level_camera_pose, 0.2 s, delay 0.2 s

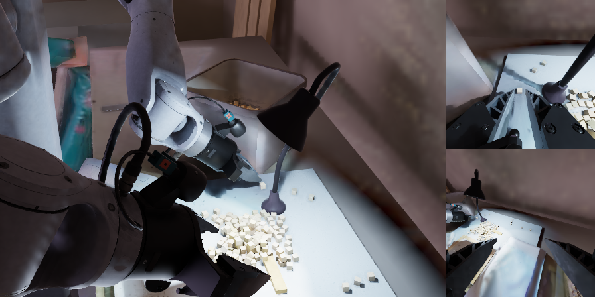R 12 370 416, 66 57 49, 59 1 -81, 82. L 62 628 928, 71 68 21, 28 1 -96, 19. Camera 655, 0 51 86, 100 0 0
R503592354566557549559501419082 L516657482571568521528501404019

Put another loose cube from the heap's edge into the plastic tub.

L519661483571567522529500404017
